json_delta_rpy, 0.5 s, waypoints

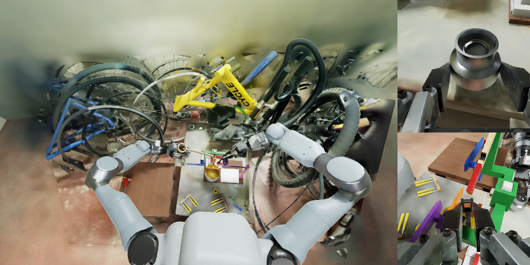R 417 -77 239, -28 82 -50, 92 38 10, 12. L 528 153 28, 17 -86 -48, -98 -20 1, 50. Camera 79 34 1187, 46 3 -89, 5 -100 -1

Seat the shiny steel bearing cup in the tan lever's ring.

{"right": {"position": {"x": 0.2, "y": -0.1, "z": 0.3}, "rotation": {"roll": 0.0, "pitch": 0.0, "yaw": -0.1}, "grip": 0.00}, "left": {"position": {"x": 8.1, "y": 3.9, "z": 125.2}, "rotation": {"roll": 11.1, "pitch": -30.2, "yaw": -8.6}, "grip": 0.08}}
